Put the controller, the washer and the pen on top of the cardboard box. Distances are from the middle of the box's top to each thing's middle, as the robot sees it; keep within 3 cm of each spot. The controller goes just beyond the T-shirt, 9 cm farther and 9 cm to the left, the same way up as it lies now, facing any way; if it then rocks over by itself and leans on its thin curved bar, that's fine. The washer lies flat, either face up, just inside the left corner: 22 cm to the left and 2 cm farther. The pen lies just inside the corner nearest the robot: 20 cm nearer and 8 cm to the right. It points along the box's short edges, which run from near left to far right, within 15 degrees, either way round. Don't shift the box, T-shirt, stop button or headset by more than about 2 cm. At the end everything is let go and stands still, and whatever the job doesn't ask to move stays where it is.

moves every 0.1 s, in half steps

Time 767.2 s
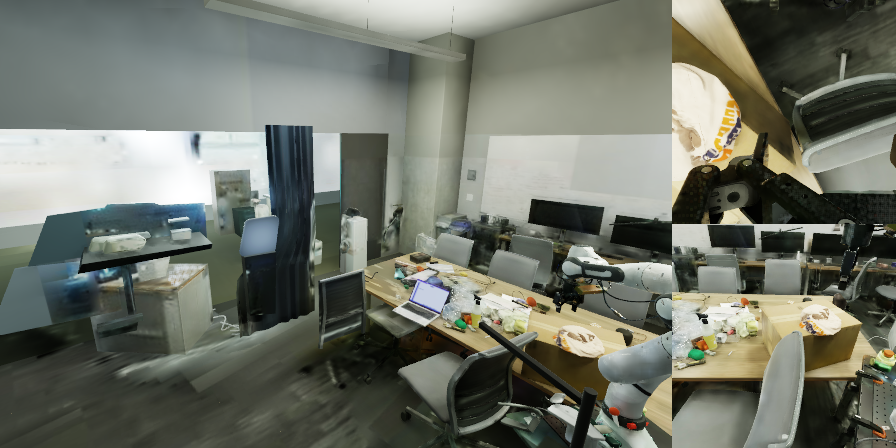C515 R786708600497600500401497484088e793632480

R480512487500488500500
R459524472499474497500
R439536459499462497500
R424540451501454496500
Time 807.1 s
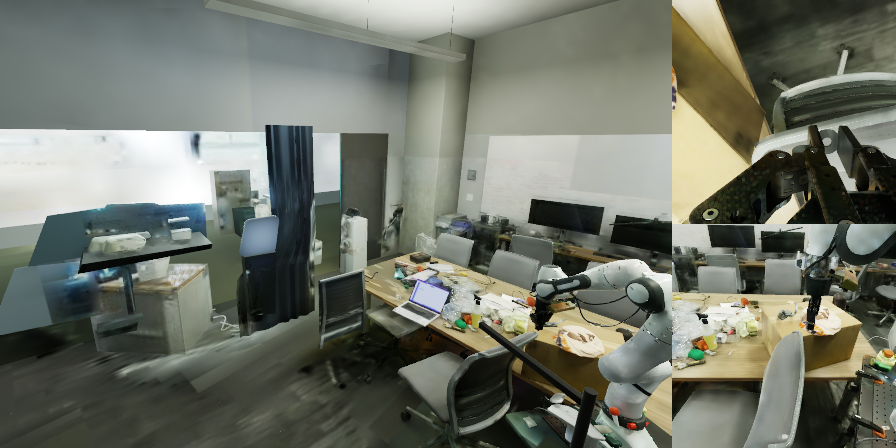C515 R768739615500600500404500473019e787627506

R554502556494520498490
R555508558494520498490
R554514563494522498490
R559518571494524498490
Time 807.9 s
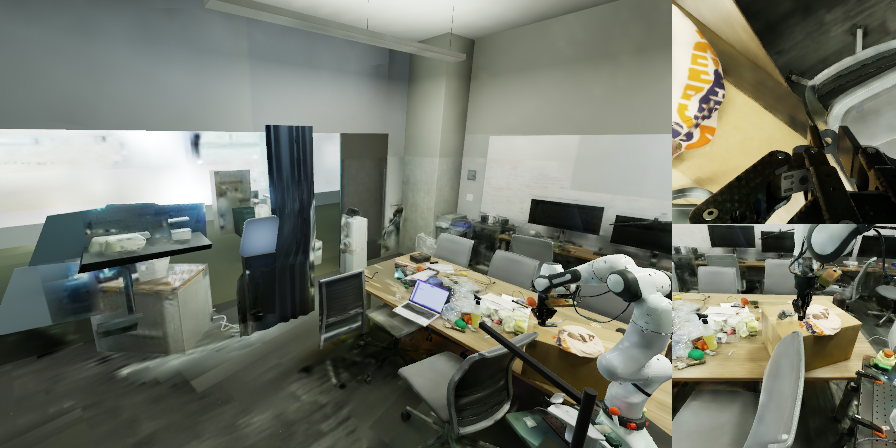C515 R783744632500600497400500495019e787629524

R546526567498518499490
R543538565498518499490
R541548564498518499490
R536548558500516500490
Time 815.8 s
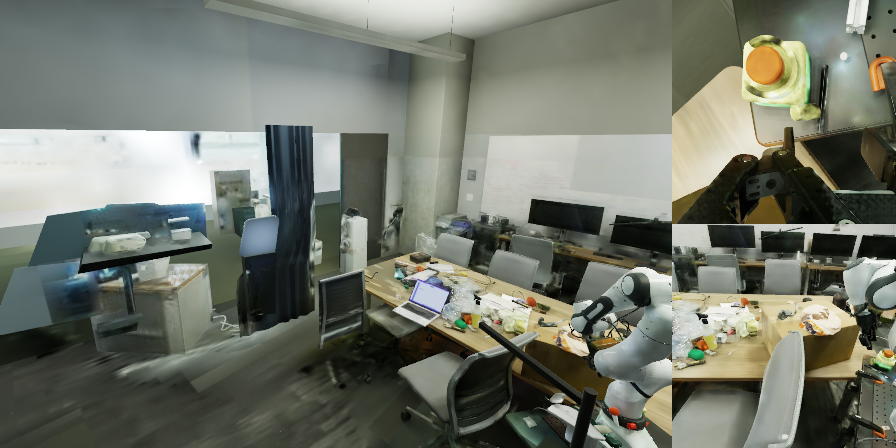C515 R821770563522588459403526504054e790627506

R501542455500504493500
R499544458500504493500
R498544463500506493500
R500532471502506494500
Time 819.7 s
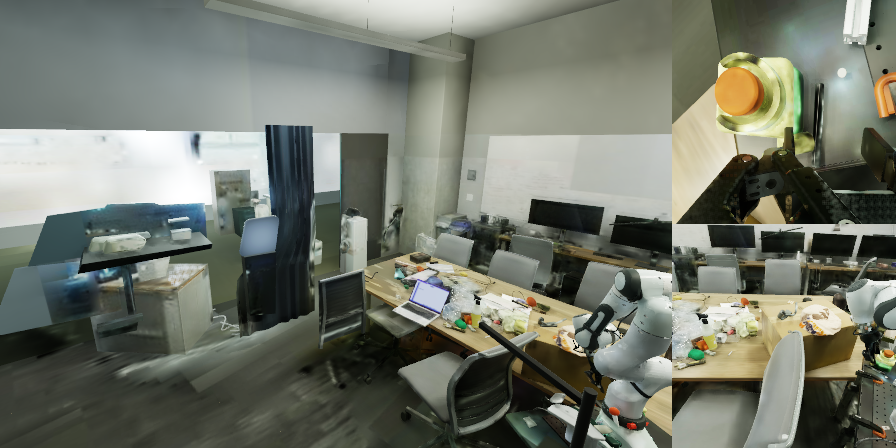C515 R820783555524587457405529506054e792628516

hold
hold
hold
hold
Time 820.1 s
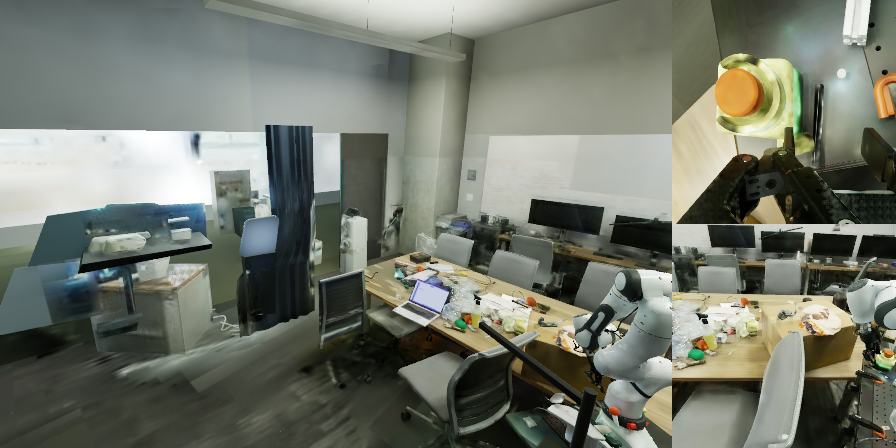C515 R820783555524587457405529506054e792628515

hold
hold
hold
hold
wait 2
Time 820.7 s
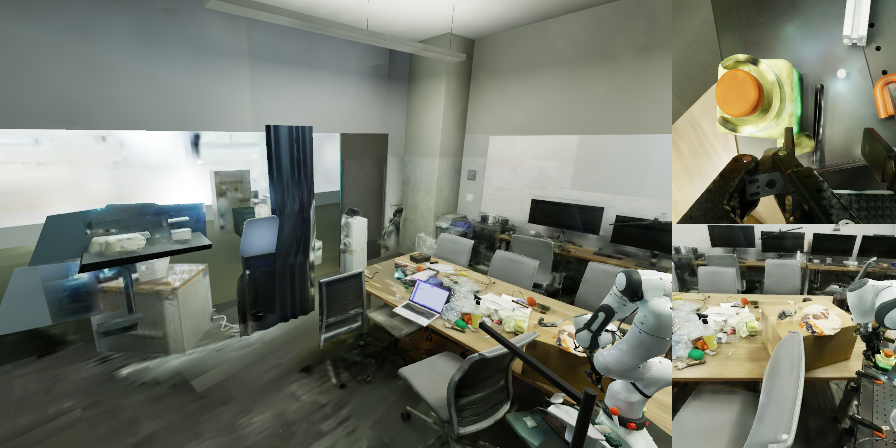C515 R820783555524587458405530506054e792628515

R505516489500502500468
R508530477502506501468
R510544471502508504471
R510550468501510506480
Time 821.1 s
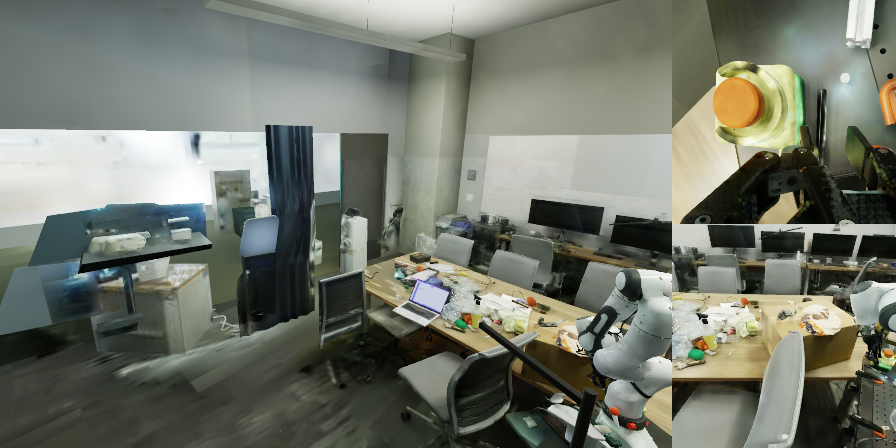C515 R821785552523588459405529509027e793628516

R508544474499508504490
R506540480498506503500
R506536487
R504532491
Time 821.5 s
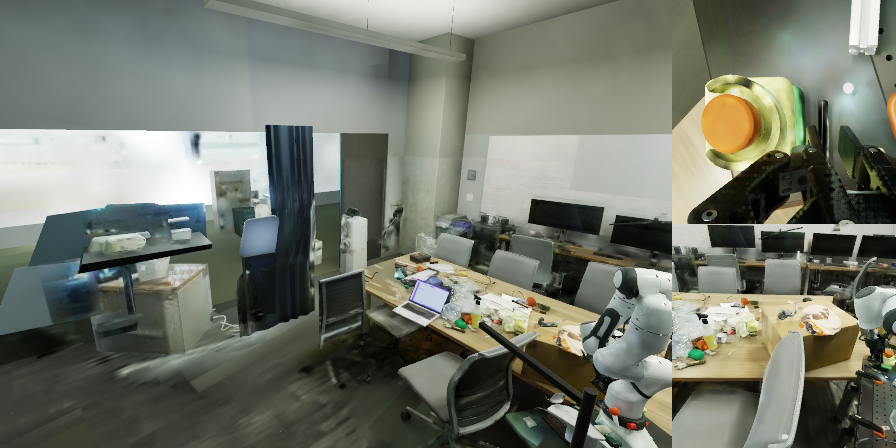C515 R822790549521589459405528511021e795629520

R504526493
R503526495
R505526496
R508526496
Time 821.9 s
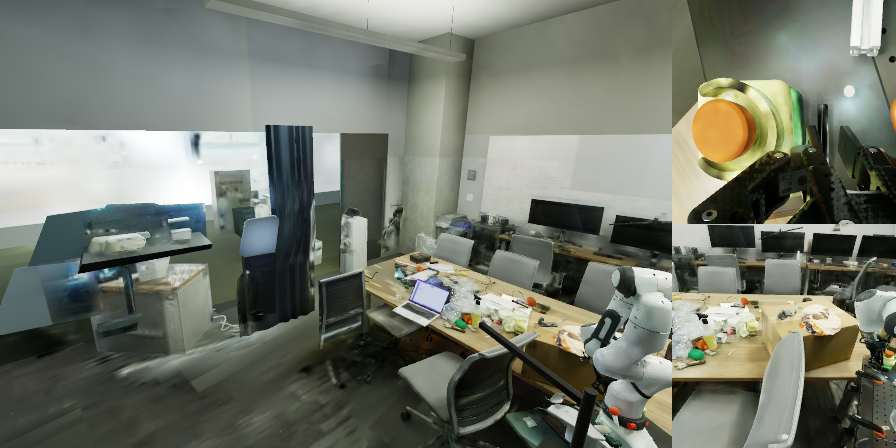C515 R822792548521589459405528511021e796629523

R508528496
R507522497
R507518500
R506512502
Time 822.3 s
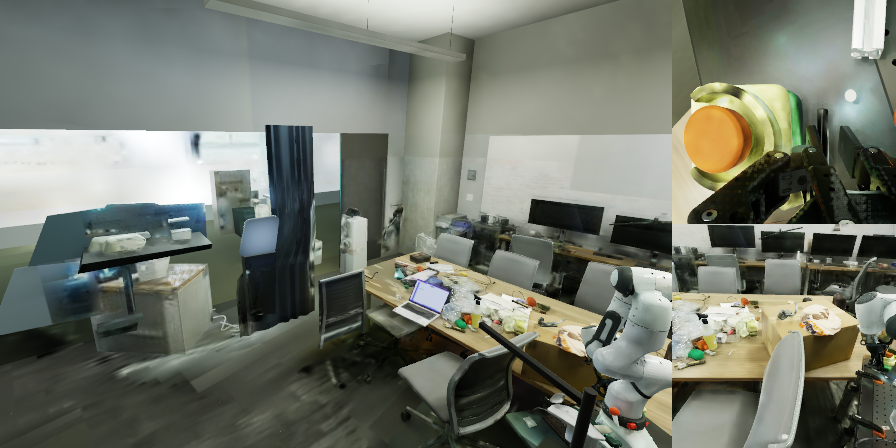C515 R822794547520589458405527511021e797630525

R507510504
R508508506
R508508506
R508508506
R508508506
R508508506
R507508504
R505508503
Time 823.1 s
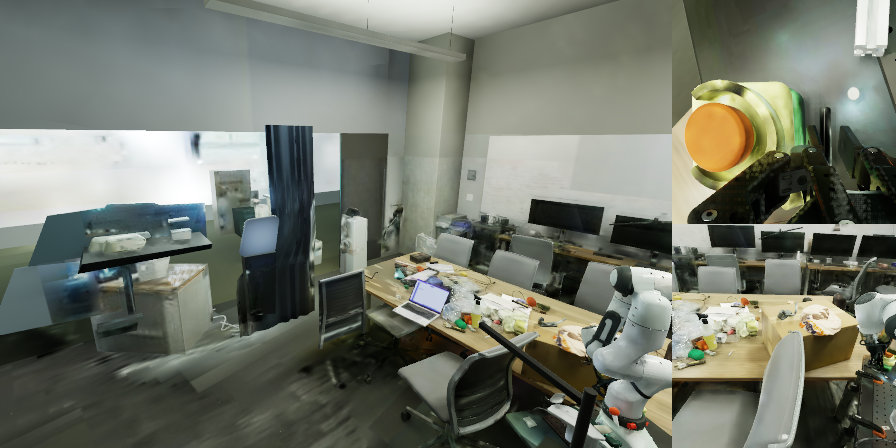C515 R823795547520588458405527512021e798631527

R502506504
R501504503
hold
hold
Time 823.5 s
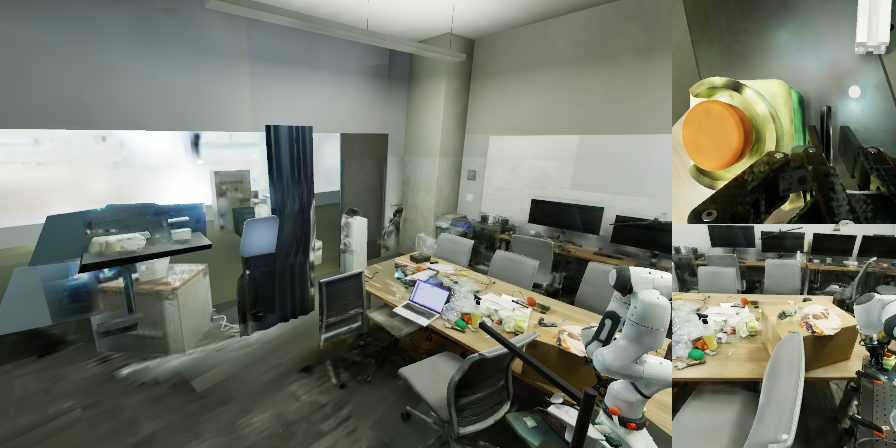C515 R823796547520588458405527511021e798631528

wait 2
R502504501
R502508501
R502512501
R503516499
R503518499
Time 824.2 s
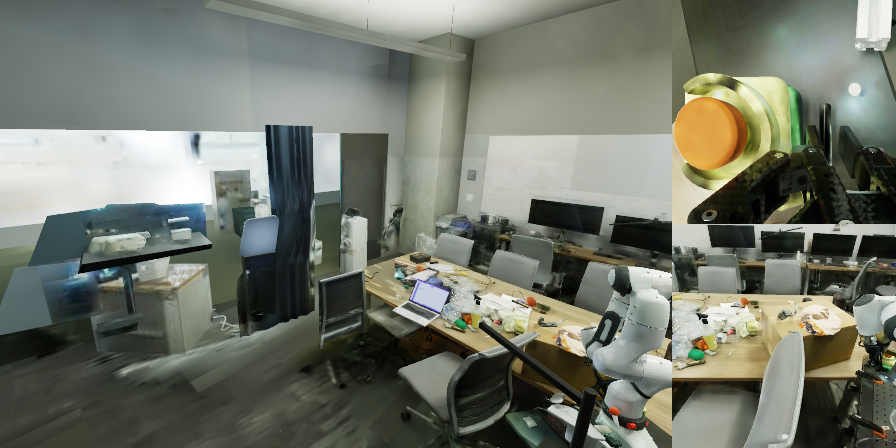C515 R823797547521588458405528511021e799632530

R504518498
R503518499
R503518499
R500500500
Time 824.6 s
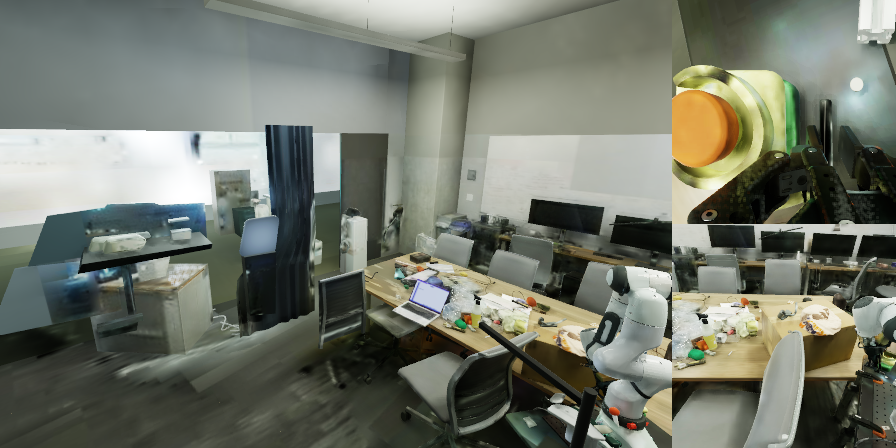C515 R824799548521588458405528511021e800633533

R500500500
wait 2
R498502499
R498506499
R498506499500500500479
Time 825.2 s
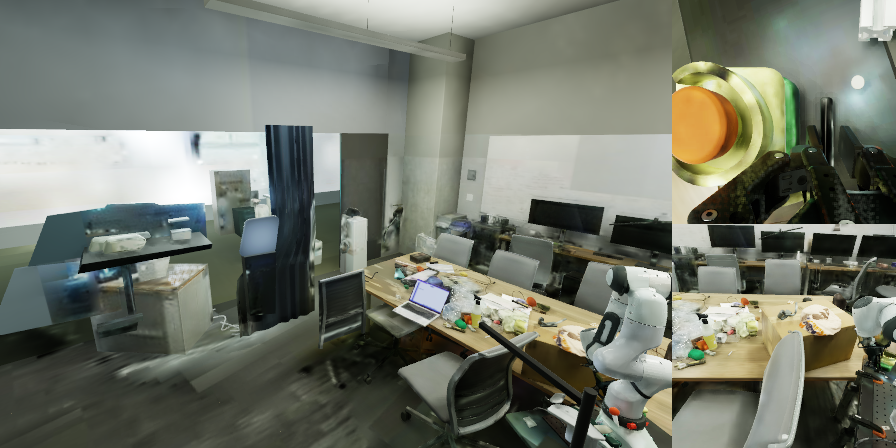C515 R824799548521588458405528511021e800633533

R498506496500500500479
R498504496500500500482
R498504496500500500491
R498502499500500500493
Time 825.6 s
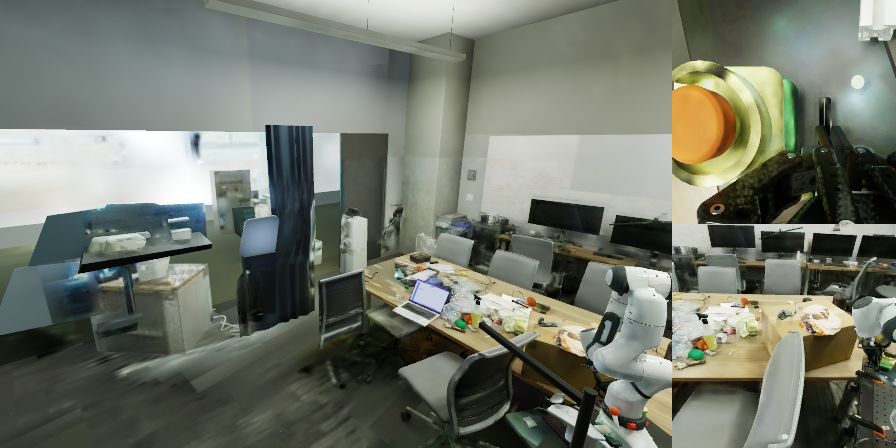C515 R824799548521588458405528511008e800633534

R498502499500500500493
R498502499500500500493
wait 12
R494498498
R488494499
R484492499
R481490499
R478482500
R476472500
R476458500
R479444498
R484446494
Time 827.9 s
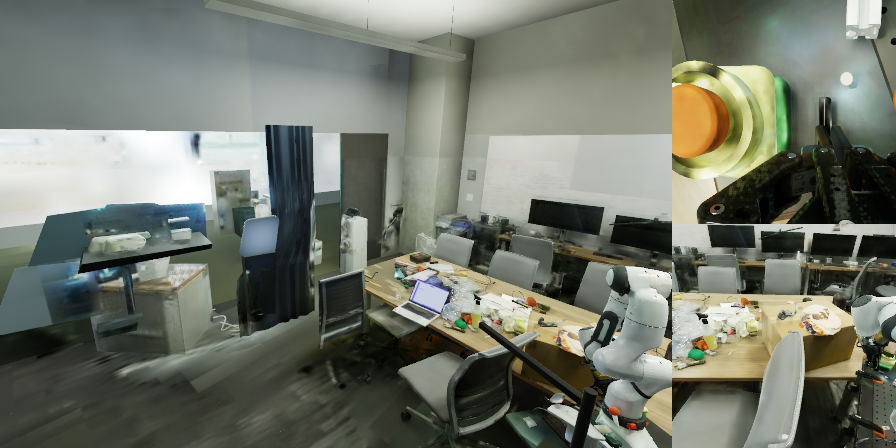C515 R822798549520589458405528513008e799632532

R487454491
R488466489
R487474487
R487478487
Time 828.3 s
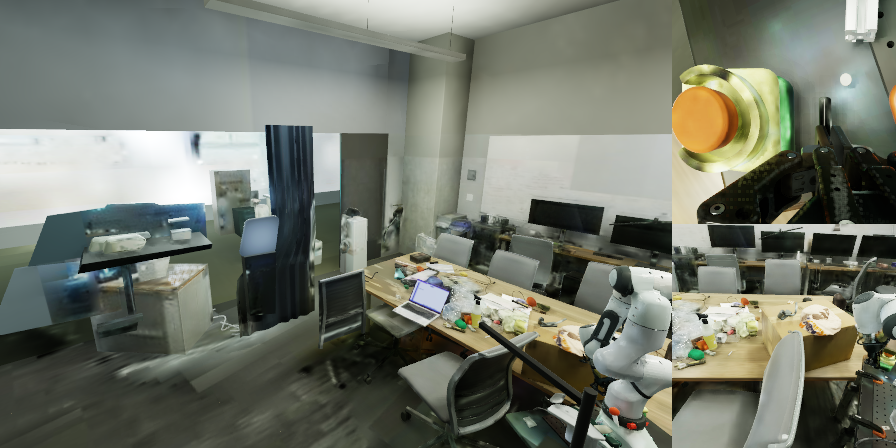C515 R822795550521589460405528513008e797630527

R489480488496496502493
R491480489
R490480491
R490480491
R490480491
R490480491
R490480491
R491480492
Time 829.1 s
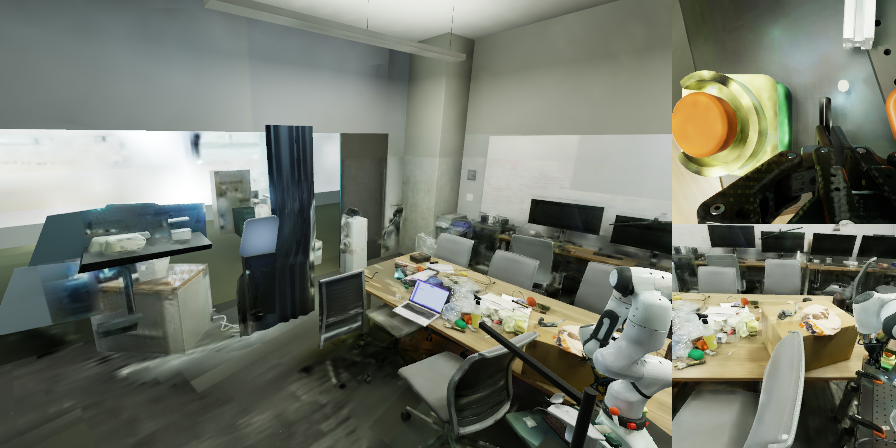C515 R821794549521589458405528512008e797630526

R493484496
R497490498
R498496499
hold
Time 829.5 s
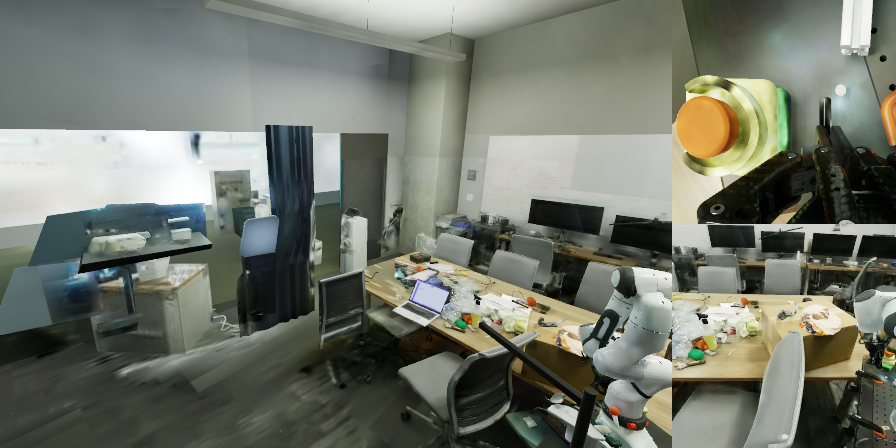C515 R820792548521589459405528511008e795629522

hold
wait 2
R501472503
R499442504
R509408518500502500493
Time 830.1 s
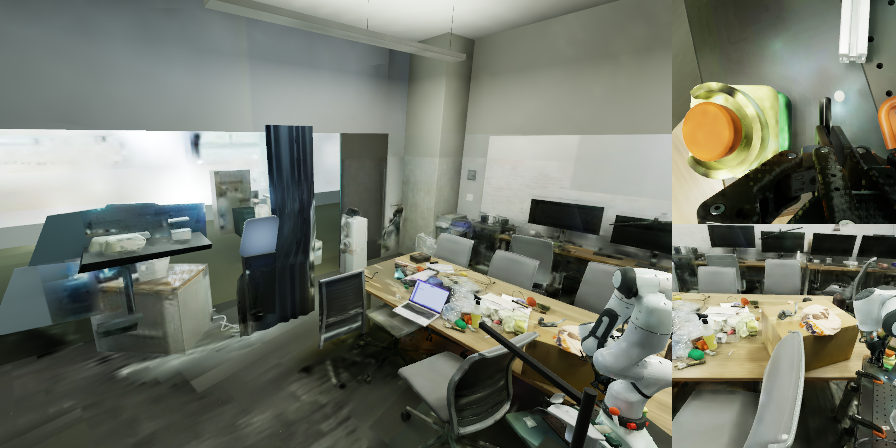C515 R820789548520588456405527511008e794629518

R519384532
R549382557506510499493
R573390578506516499493
R582412582504520498493
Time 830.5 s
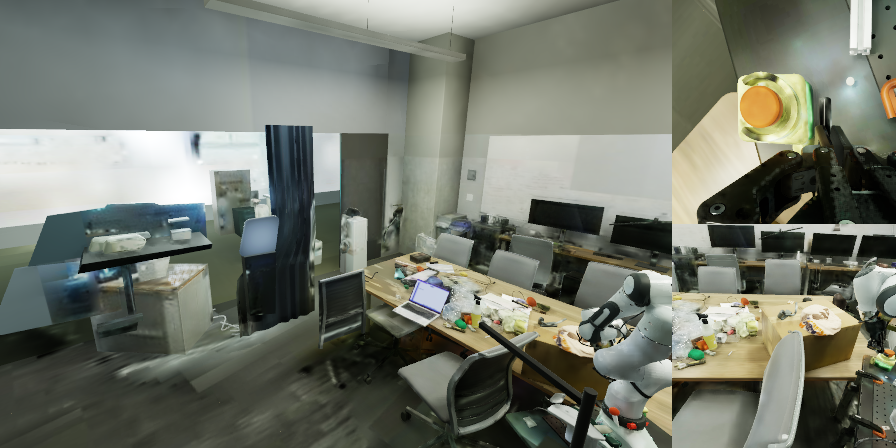C515 R825773555519589457405528516008e790628504

R586434577500520500493
R587452568497520501493
R570472550497516501493
R574480552496516499493
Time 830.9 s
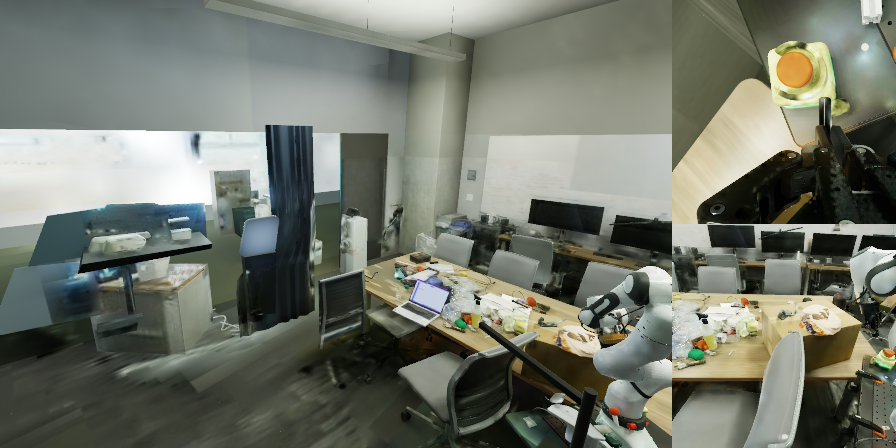C515 R834763564515589458407527524008e791628505

R579484555496516499493
R586480562496518499493
R577486554496516499493
R582490557494518501493
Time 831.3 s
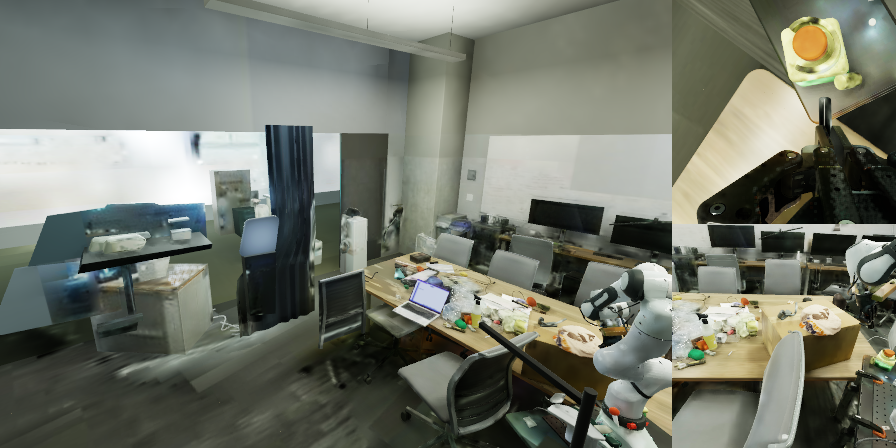C515 R841759572512590457409527530008e794628512

R585496560493518500493
R594496568494520498493
R583502556494516498493
R586508558494518498493
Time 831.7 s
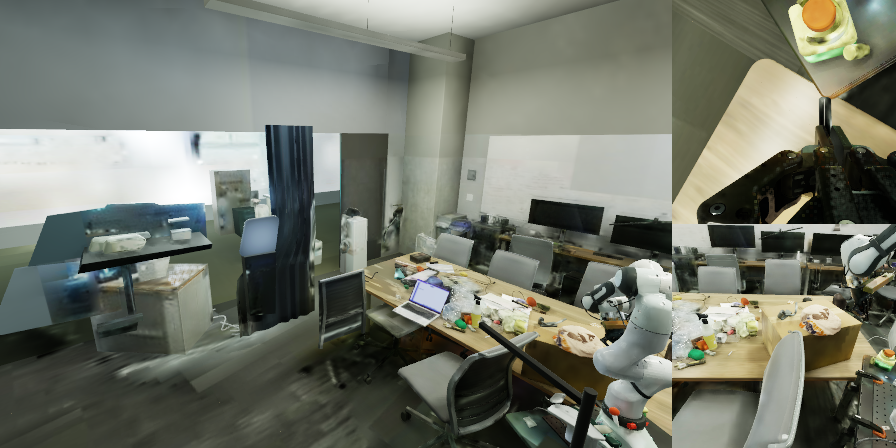C515 R848757579509590456411527536008e796629520

R590512560494520498493
R597512568496520499493
R587514556496518499493
R591520559494518498493
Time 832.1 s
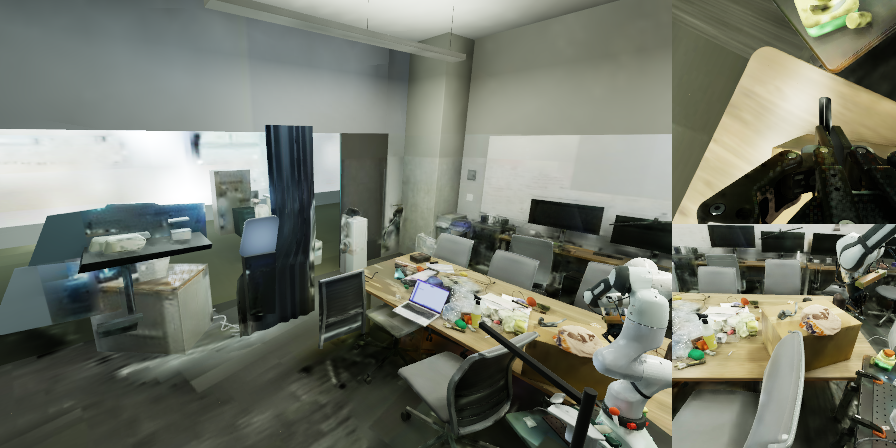C515 R857756588504590456414526544008e801632531

R592526560494520498493
R596528565494520498493
R583526549494516498493
R573540539494512498493
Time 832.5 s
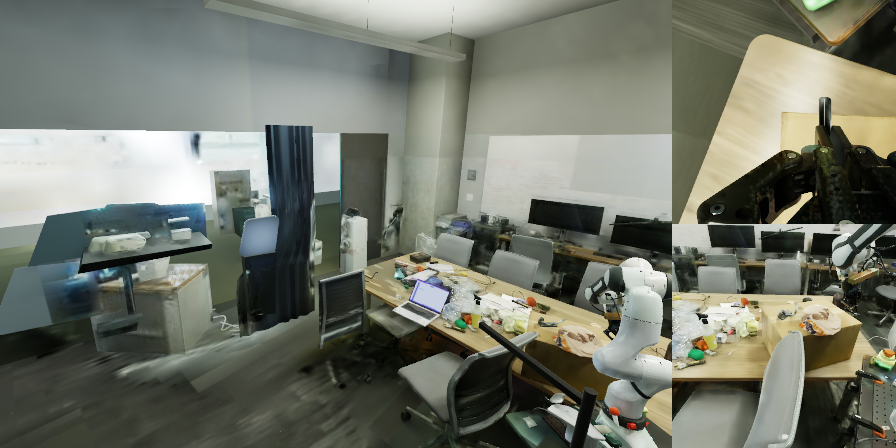C515 R865758596500590455418526551008e805637541

R562550530494508498493
R555554525495506497493
R552552520495506497493
R547548517495504497493
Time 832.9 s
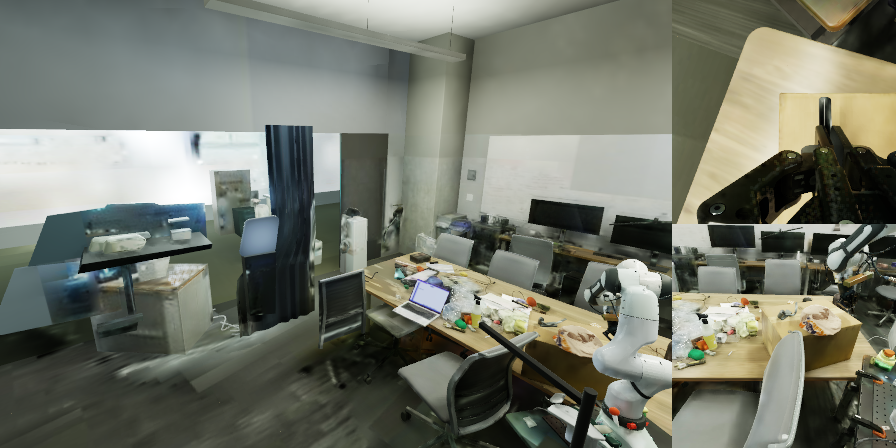C515 R868763600499589454418526552008e808641547

R543546512498504496493
R540542508
R539540507
R540538508
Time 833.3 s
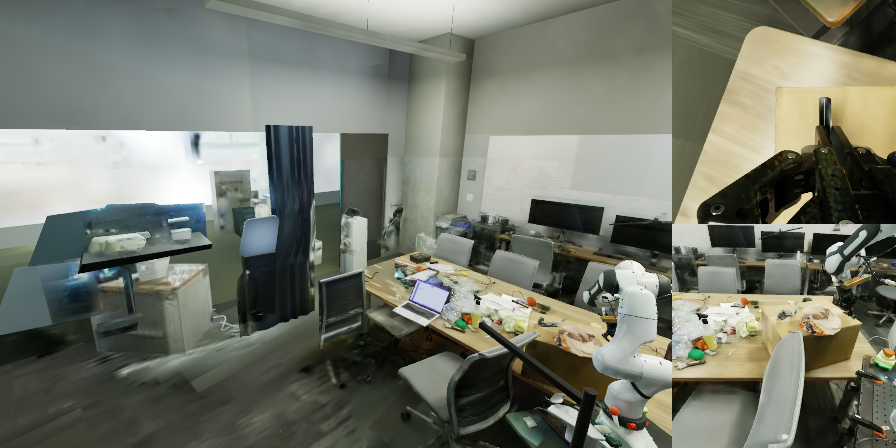C515 R869766600498588453419526552008e809643550

R539540510501504496493
R539540510502504494493
R540536508502502494493
R539530507502502494493
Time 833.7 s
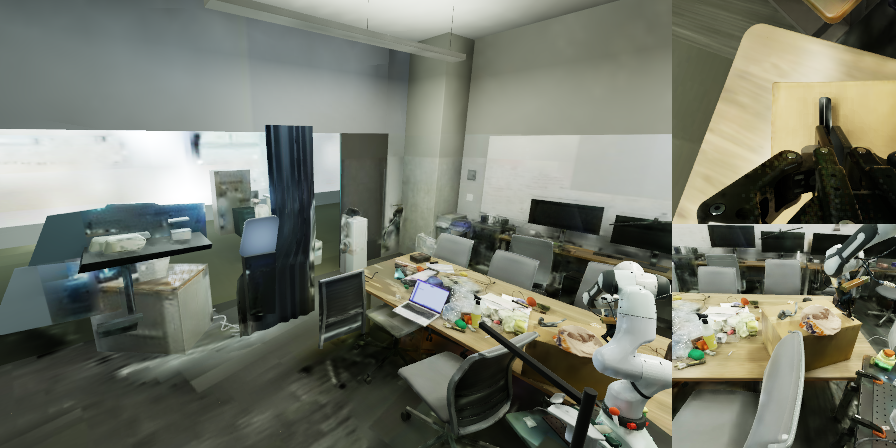C515 R869768601498588452419526552008e809644551

R537526506502502494493
R537522506502502494493
R538522504502502494493
R538522504502502494493
R537522503502502494493
R537522503502502494493
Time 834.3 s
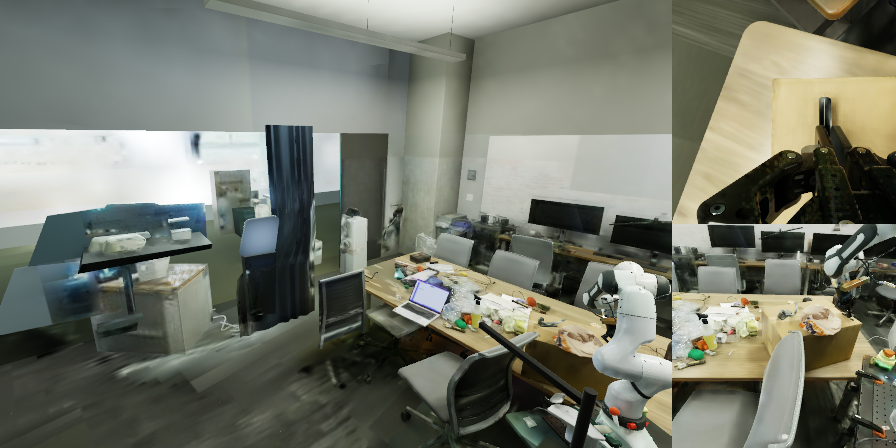C515 R869769601499588453419526552008e810644552

R532520502
R529516503
R527514503
R525514502
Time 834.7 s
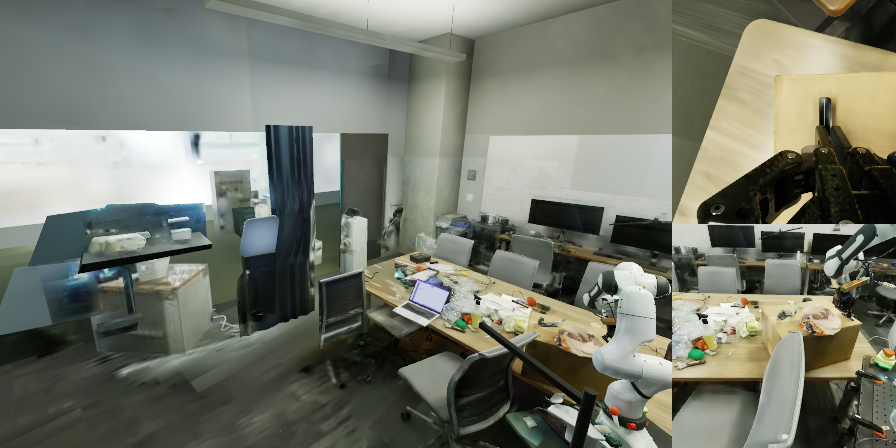C515 R870769601499588453419527552008e810645552

R525514502
R526514501
R526514501
R526514501
R526514501
R526514501
R522512500
R517508500
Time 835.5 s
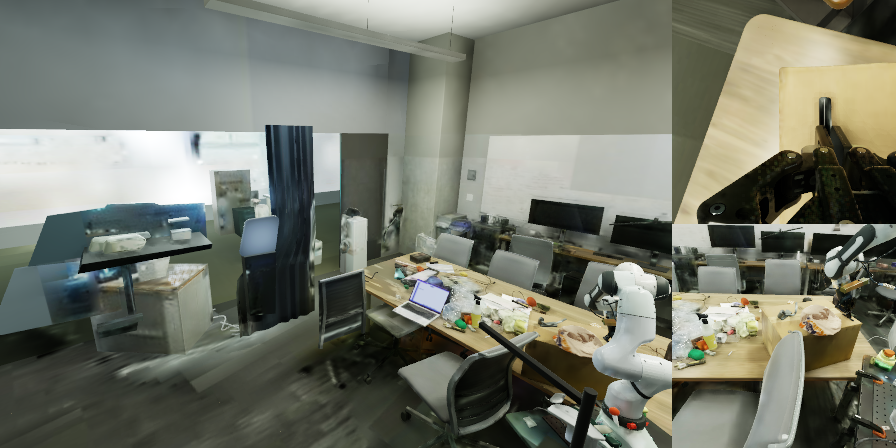C515 R873771602499589453420527553008e811646553

R510504499
R504500501
R504500501
hold
hold
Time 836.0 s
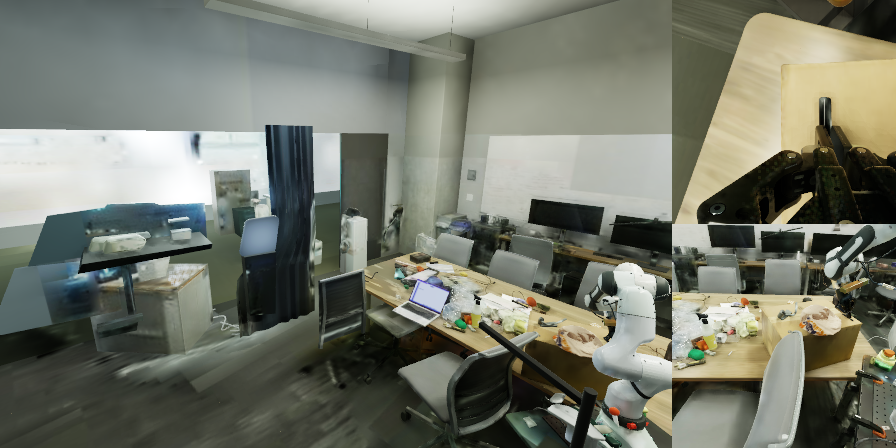C515 R873771602499588453420527553008e811646553

R503500499498500499517
R504500498498500499517
R504498498498500499516
R499500497498500499507
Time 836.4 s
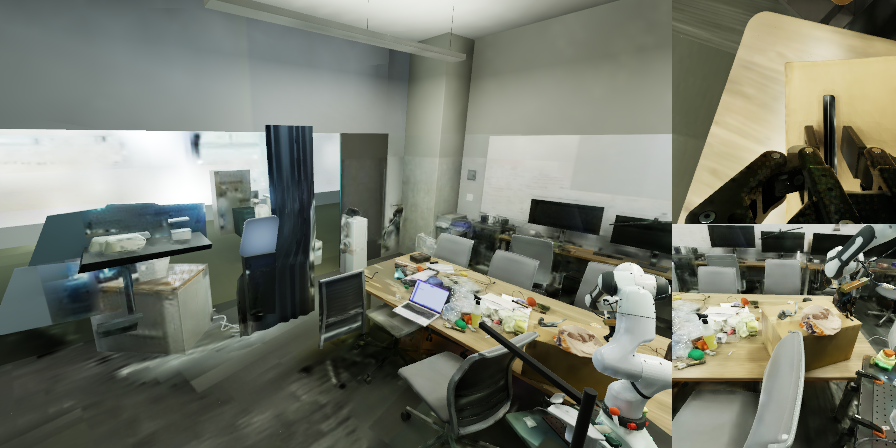C515 R874771602499589454420527553025e811646553

R497502498
R496502499
R496502499
R496502499
R496500499
R496500499
R496500499
R496474499
R496448499
R497406498498500499510
R493368493497500501510
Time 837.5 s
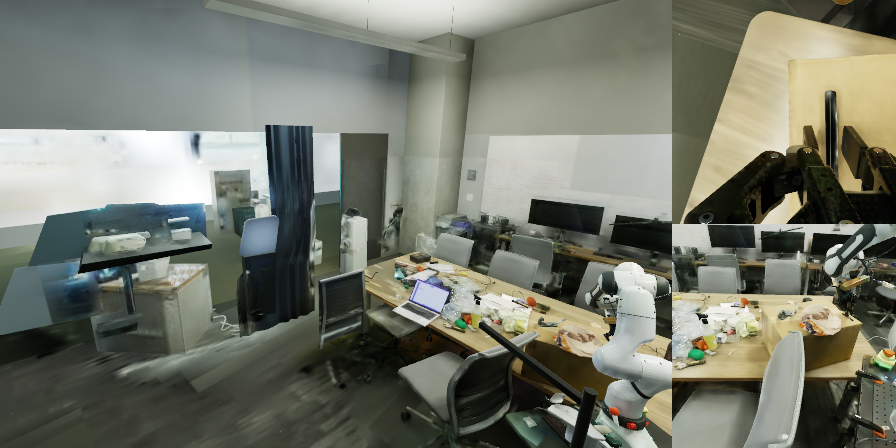C515 R875766603500589454420528554030e811645552

R490344491499498502540
R488336489499498502535
R487358487499498502540
R488384485497498501540
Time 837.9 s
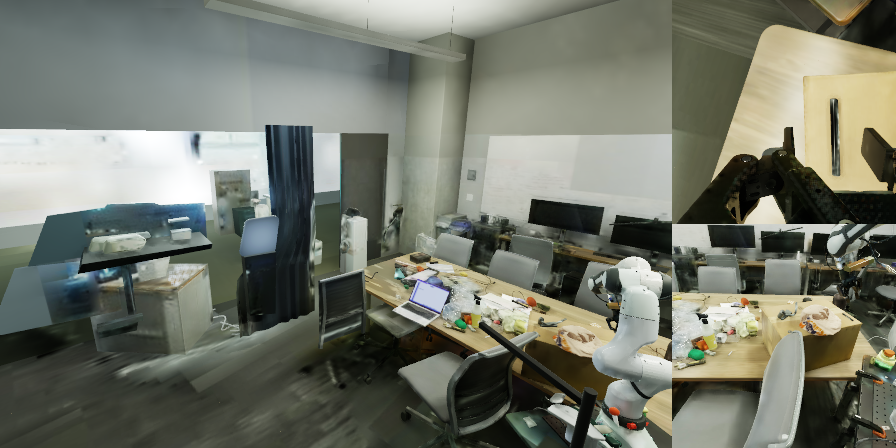C515 R875748604500589454421527554054e808640546

R490428483496498502534
R491460484496498502525
R494482484494496501516
R493488486494496501507
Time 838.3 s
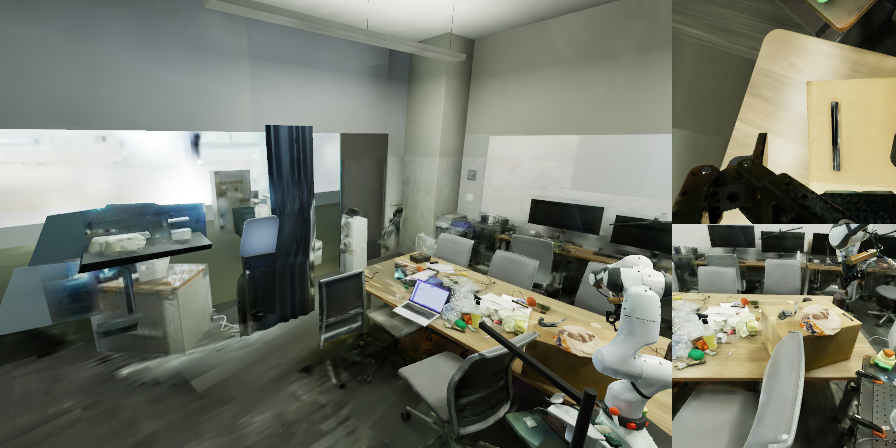C515 R875740603500589455421527554089e807639543

R493488486494498501500
R493490486
R493490486
R493490486
R493490486
R493490486
R493490488
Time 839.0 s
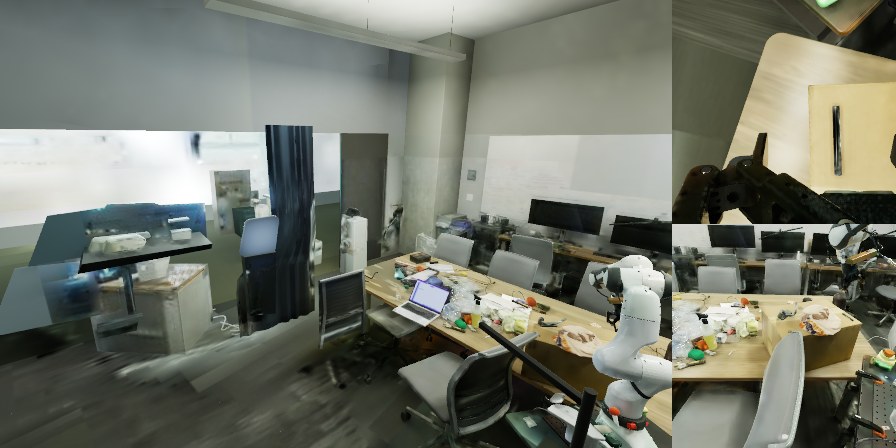C515 R874740602500589454421528554089e807639543

R496490492
R496492495
R498494496
R499494497
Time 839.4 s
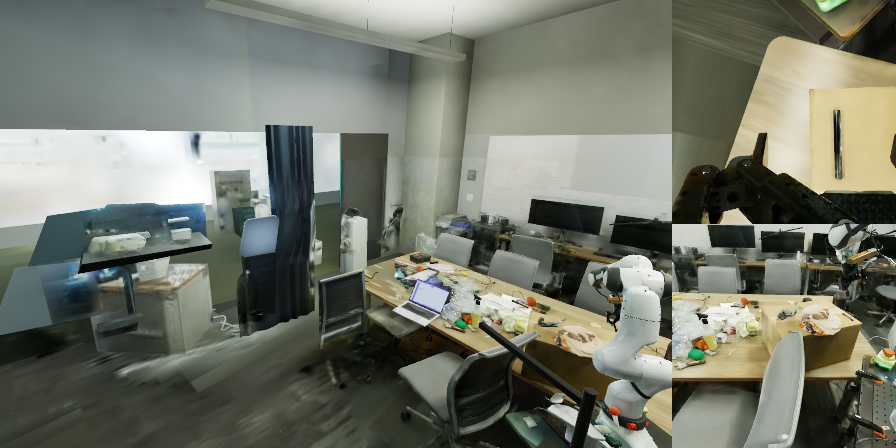C515 R874739602500588453420528553089e807639543

R499494497
R499494497
R498494499
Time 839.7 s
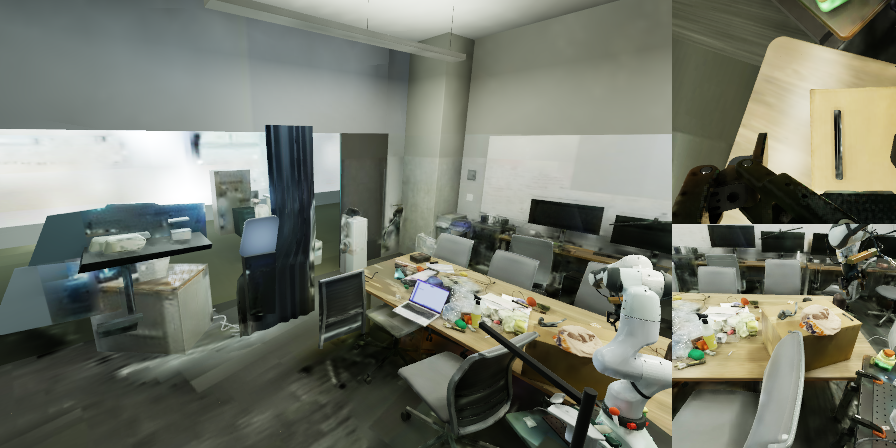C515 R874739602500588453420528553089e807639543

done
